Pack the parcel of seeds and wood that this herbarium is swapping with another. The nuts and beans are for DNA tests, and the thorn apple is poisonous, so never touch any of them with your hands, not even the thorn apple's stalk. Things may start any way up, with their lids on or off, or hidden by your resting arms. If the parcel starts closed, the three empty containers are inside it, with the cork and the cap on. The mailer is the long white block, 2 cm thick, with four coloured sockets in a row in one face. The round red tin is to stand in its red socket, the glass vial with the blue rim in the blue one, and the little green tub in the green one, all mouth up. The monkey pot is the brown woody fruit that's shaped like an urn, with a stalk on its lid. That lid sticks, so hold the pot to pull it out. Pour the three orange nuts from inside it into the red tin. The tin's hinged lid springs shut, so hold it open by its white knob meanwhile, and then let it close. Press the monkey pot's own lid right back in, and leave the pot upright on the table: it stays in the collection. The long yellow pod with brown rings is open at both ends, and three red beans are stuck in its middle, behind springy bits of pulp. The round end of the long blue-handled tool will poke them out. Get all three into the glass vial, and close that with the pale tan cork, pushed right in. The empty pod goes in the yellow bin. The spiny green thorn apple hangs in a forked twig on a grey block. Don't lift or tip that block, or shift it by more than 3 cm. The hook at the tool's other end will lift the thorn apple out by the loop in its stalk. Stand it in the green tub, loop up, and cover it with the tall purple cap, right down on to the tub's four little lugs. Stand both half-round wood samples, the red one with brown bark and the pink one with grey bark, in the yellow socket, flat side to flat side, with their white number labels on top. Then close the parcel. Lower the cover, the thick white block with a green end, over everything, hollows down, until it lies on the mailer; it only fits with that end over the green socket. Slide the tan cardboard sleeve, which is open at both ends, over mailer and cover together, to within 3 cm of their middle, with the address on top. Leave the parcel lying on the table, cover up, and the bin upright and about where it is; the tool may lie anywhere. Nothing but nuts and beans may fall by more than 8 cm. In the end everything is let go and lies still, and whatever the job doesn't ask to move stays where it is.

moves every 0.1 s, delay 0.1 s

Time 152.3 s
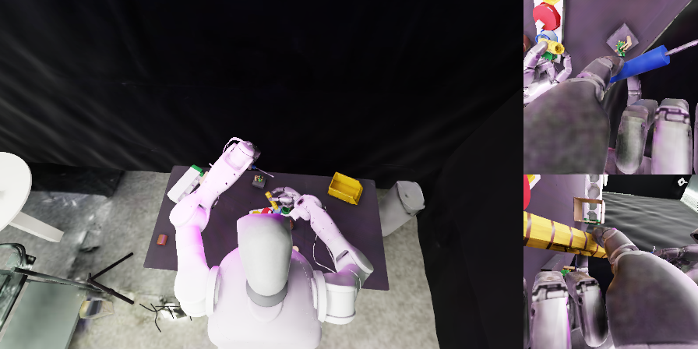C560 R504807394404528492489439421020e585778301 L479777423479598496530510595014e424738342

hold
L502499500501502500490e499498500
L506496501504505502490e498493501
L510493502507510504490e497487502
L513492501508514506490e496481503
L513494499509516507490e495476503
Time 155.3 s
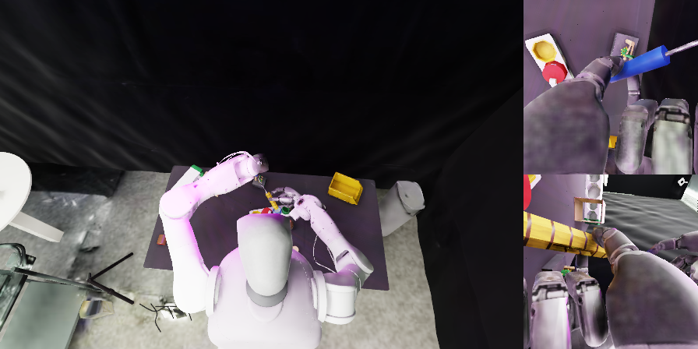C560 R504807394404529492488439421020e585778301 L484781417463588530574509567014e418716342

L503504497
L500500500
L500500500
hold
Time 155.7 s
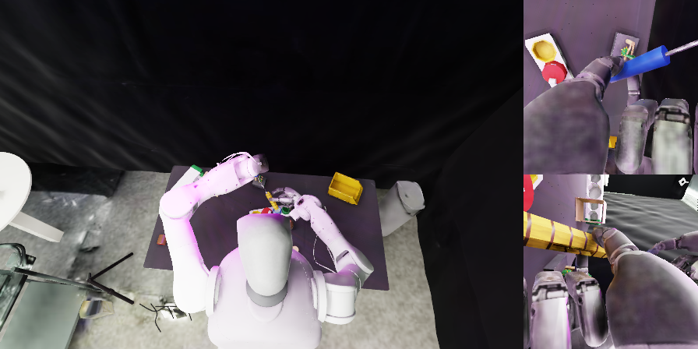C560 R504808394405529492488439422020e585778301 L484782417463588530574509567014e418716342

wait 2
L500500500
L500498500
L499497500
L499498500
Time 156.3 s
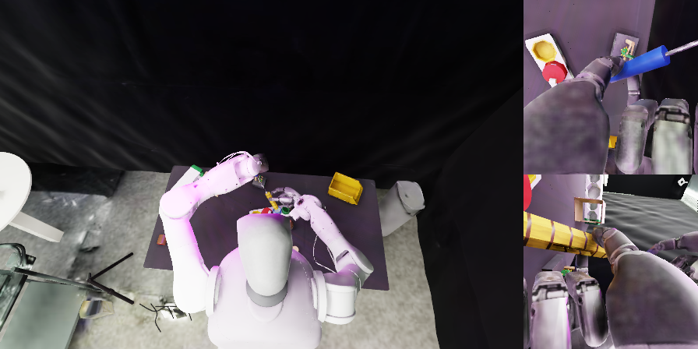C560 R504807394404528492488439421020e585778301 L484781417463588530574509566014e418716342

L500498499
L501498498
L502500498
L502502498
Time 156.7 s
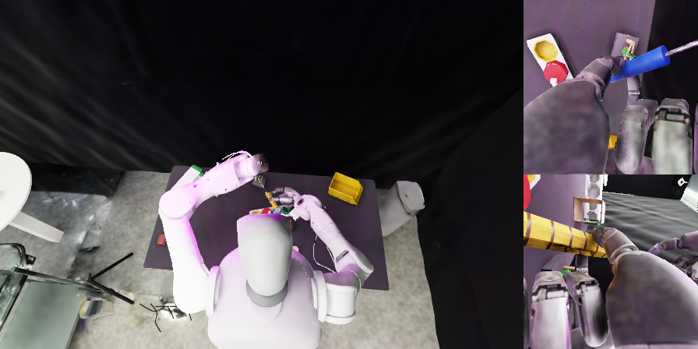C560 R504807394404528492489439421020e585778301 L484781417463588529574509566014e418715342

L502503497
L502503497
L502503497
L503503496
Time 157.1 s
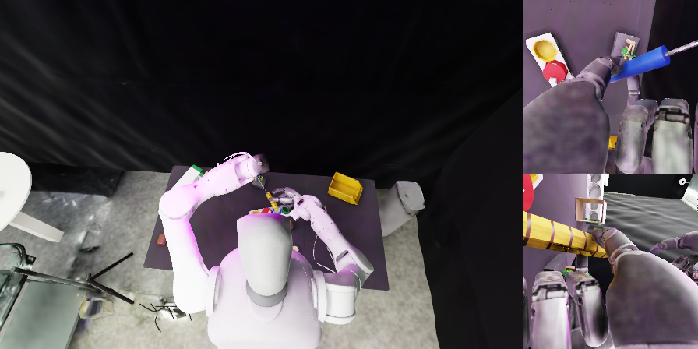C560 R504808394405529492488439422020e585778301 L484781416462588530574509567014e418716342

L500500500
L500500500500500500490
hold
hold
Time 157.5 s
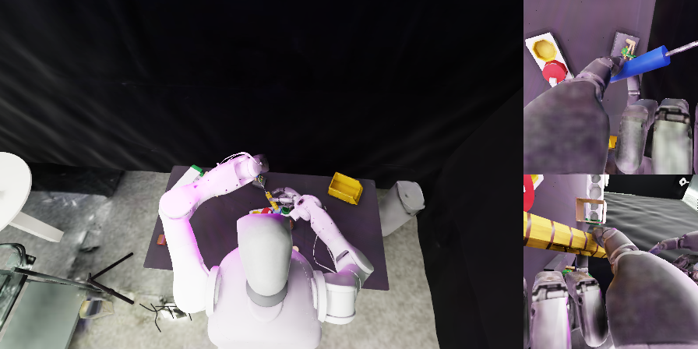C560 R504808394405529492488439422020e585778301 L484781416462588530574509567014e418716342

hold
hold
L499498502
L497495505
L497497505
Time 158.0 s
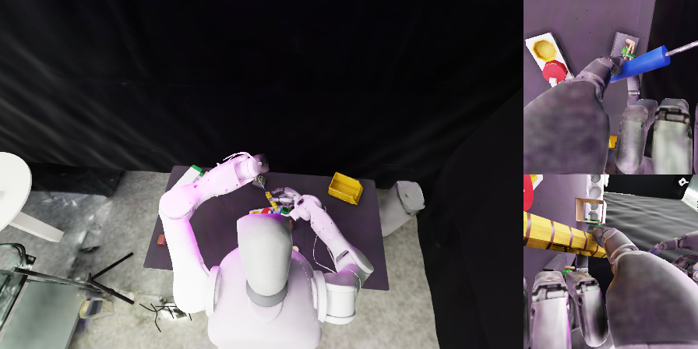C560 R504807394405529492488439421020e585778301 L484781417462588530574509567014e418716342

L499500504
L500502504
L500502504
L500501502
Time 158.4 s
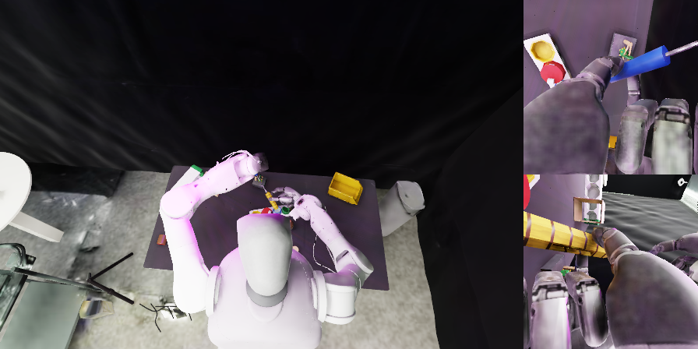C560 R504807394404528492489439421020e585778301 L484781418463588530574509567014e419716342

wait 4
L501500500
L502501499
L502502498
L501501498
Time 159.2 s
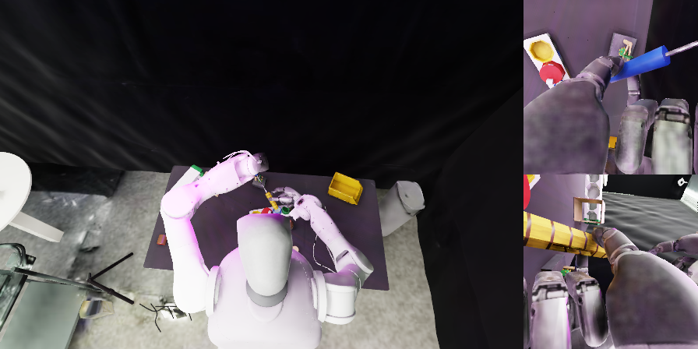C560 R504807394404528492489439421020e585778301 L484782418462588530574509567014e419716342

L501501498
L502502498
L502503497
L502503497
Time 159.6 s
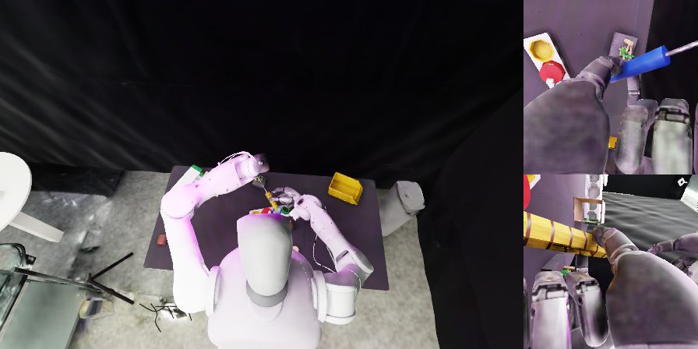C560 R504807394404528492489439421020e585778301 L485782418462588530574509567014e419716342

L502503497
L502503497
L502502498
L501501499
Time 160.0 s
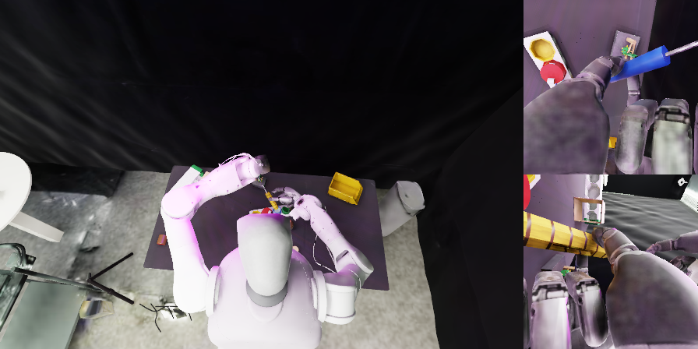C560 R504807394404528492489439421020e585778301 L485783417462588530574509567014e419717342

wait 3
L503504496
L506508492
L507509491
L504505495
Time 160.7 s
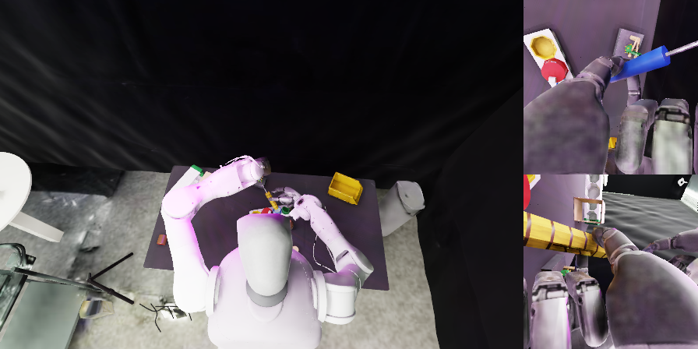C560 R504807394404528492489439421020e585778301 L487786414462588530574509567014e419718343

L504505495
L505507493
L506508492
L505507494
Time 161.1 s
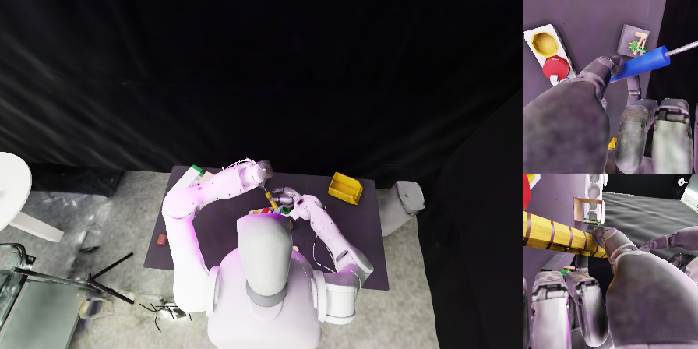C560 R504807394404528492489439421020e585778301 L489788412462588530574509567014e420719343

L505506494
L504505494
L504505495
L504505495
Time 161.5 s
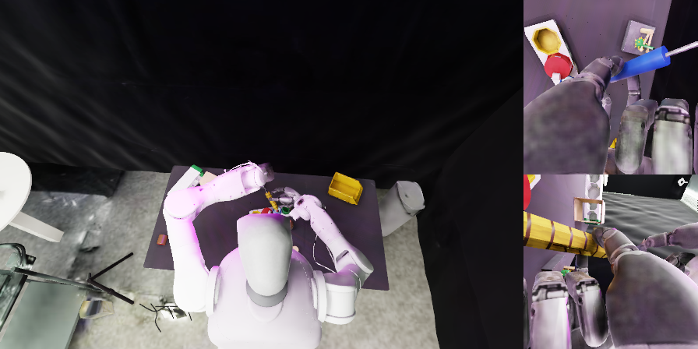C560 R504807394404528492489439421020e585778301 L491791410462588530574509567014e420721343

L503504496
L503504496
L502503497
L502503497
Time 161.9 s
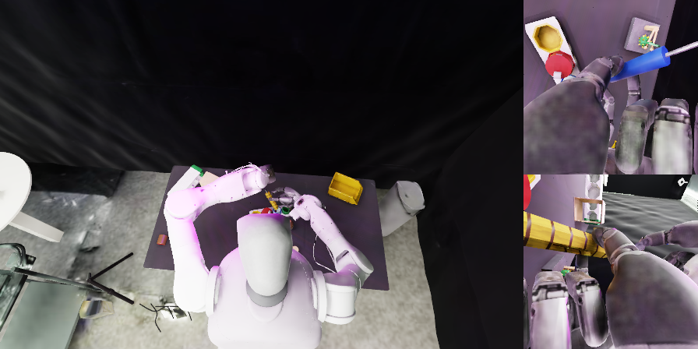C560 R504807394404528492488439421020e585778301 L492792409462588530574509567014e421722343

L502503497
L502503497
L502503497
L502503497
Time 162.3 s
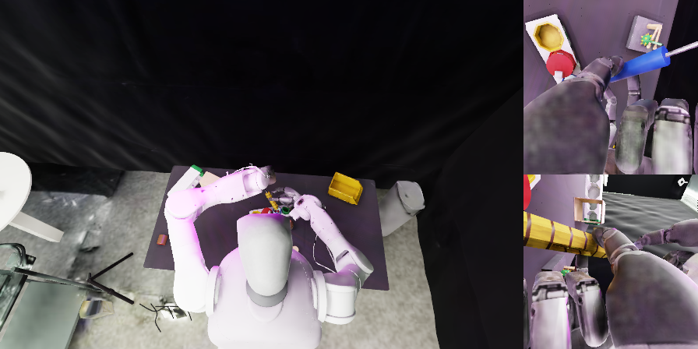C560 R504807394404528492488439421020e585778301 L492793408462588530574509567014e421722343

L503503497
L503503497
L502503497
L502502497
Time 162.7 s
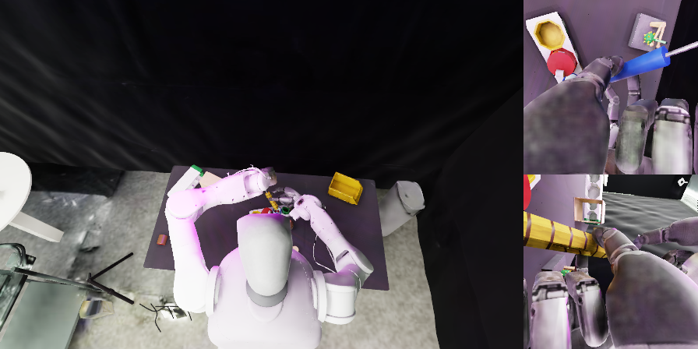C560 R504807394404528492488439421020e585778301 L493794407462588530574509567014e421723343

L502502497
L502503497
L502502498
hold
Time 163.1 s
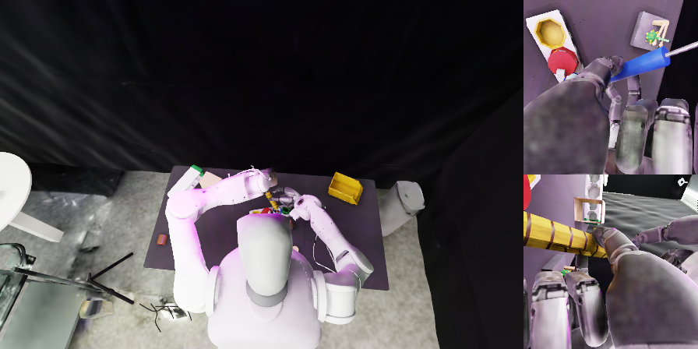C560 R504807394404528492489439421020e585778301 L494795406462588530574509567014e421723343

hold
hold
hold
hold
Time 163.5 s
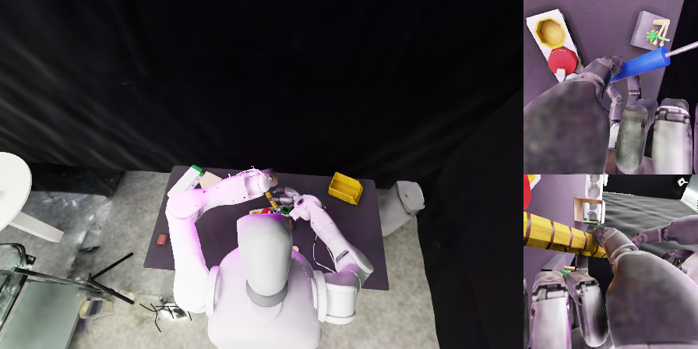C560 R504807394404528492489439421020e585778301 L494795406462588530574509567014e421723343

hold
hold
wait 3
L489486513
L479472526
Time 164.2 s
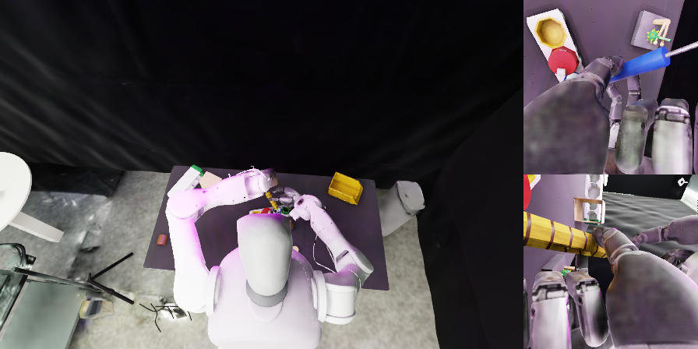C560 R504807394404528492489439421020e585778301 L494794406463588529574509567014e421723343

L474464533
L475465532
L475465533
L475466532
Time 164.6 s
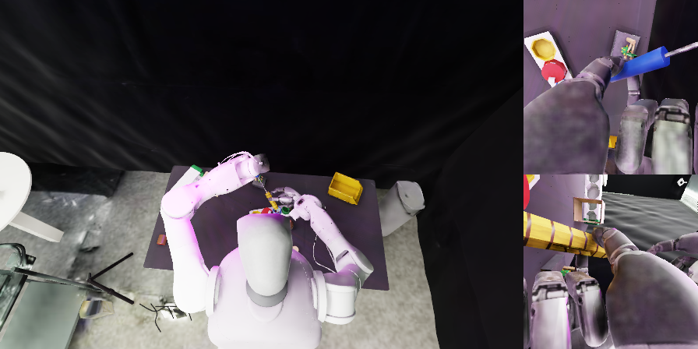C560 R504807394404528492489439421020e585778301 L484781419463588529574509567014e419716342

L485480519
L496494505
hold
hold
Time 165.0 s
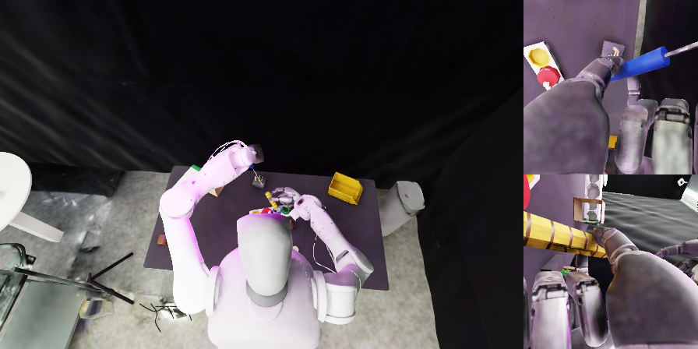C560 R504807394404528492489439421020e586777301 L479774425463588529574509567014e419713342

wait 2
R515498508503502499490e505497499
R553491527510508497490e517490497
R593479543518513494490e529481495
R614467544522515492490e533475493
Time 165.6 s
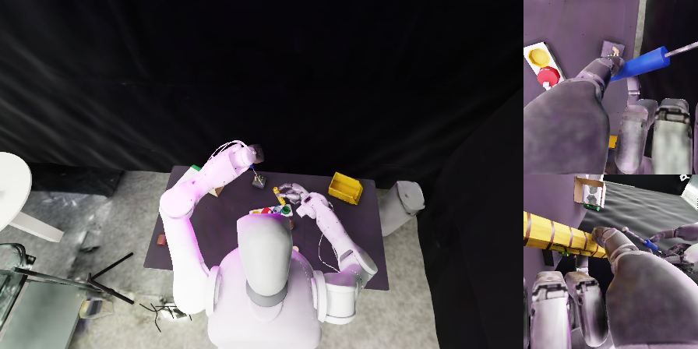C560 R519804402405532503480449417020e590775300 L479774425463588530574509567014e419713342

R606462533521513491490e530476491
R570472517514508493490e519484494
R527488506505503498490e507493497
R504498501
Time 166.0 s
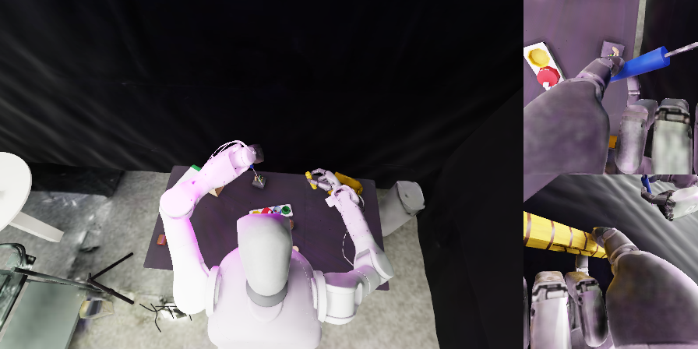C560 R555792414411537526463473411020e600767298 L479774425463588530574509567014e419713342

hold
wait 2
R530507503498505496490e505495498
R601521505494516487490e516485492
R655525497490525482490e522477488
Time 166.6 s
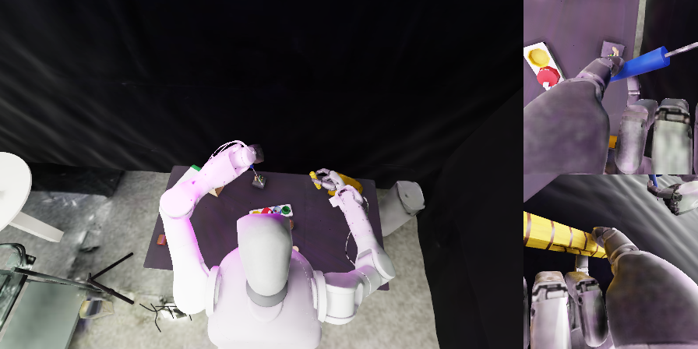C560 R567795415415543531456473415020e602765297 L479774425463588530574509567014e419713342

R629514489492521486490e518481489
R555504492497509494490e508492495
R509500498
hold
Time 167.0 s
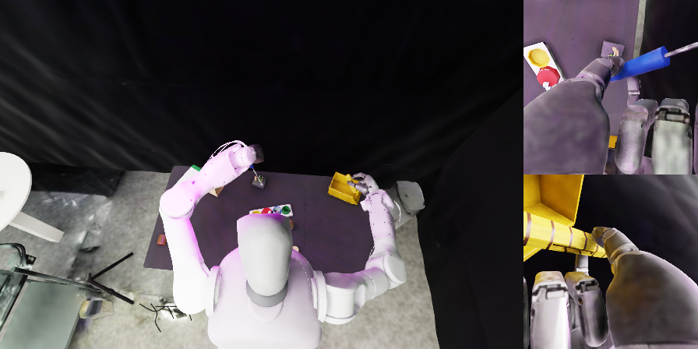C560 R607800413431558544434475429020e608759294 L479774425463588530574509567014e419713342

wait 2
R500506500
R500512500
R500515500
R500514501
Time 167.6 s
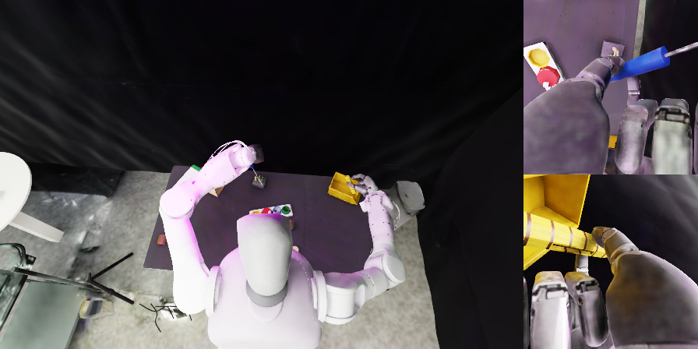C560 R607803413431558544434475429020e607760295 L479774425463588530574509567014e419713342

R500512501
R500511500
R500510500
R499509501
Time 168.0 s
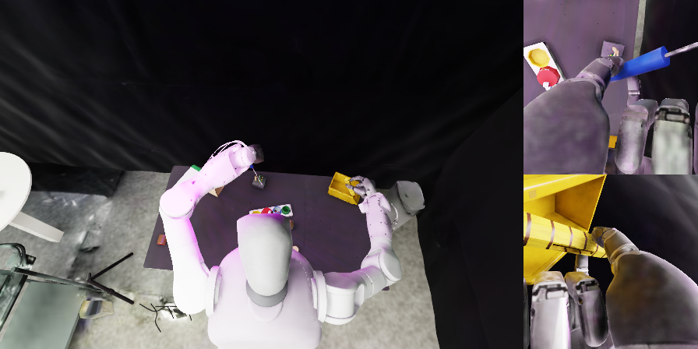C560 R607809413431558544434475429020e605761296 L479774425463588530574509567014e419713342

R499509501
R500508500
R500507500
R500506500
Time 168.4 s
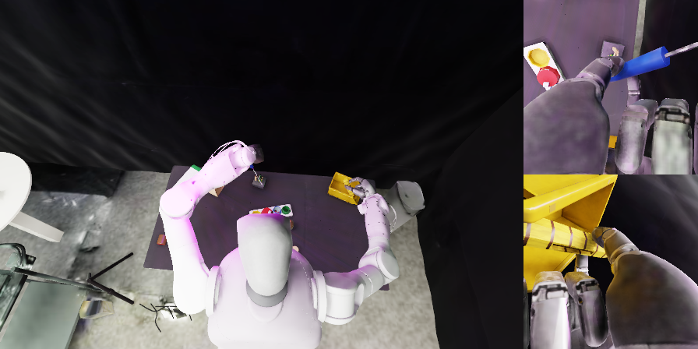C560 R607812414431558544434475429020e603763298 L479774425463588530574509567014e419713342

R500506500
R500505500
R500504500
R500504500
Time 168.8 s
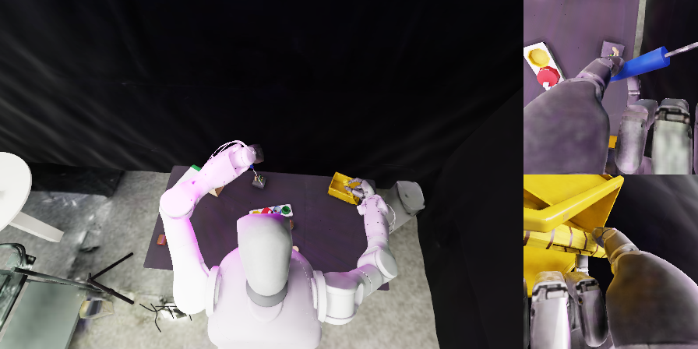C560 R607814414431558544434475429020e602763299 L479774425463588530574509567014e419713342

R500504500
R500504501
R500504501
R500504500
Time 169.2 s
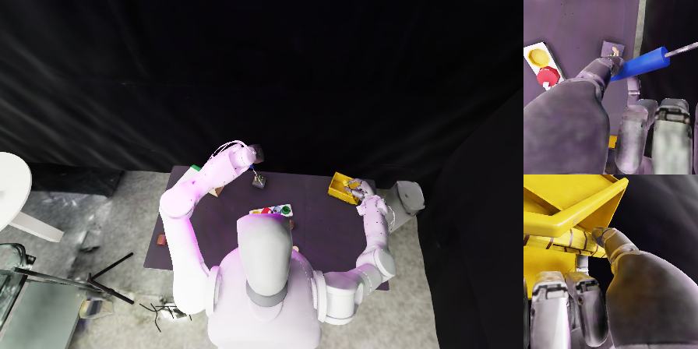C560 R607816414431558544434475429020e602764300 L479774425463588530574509567014e419713342

R500504500
R500504500
R499504500
R500504500
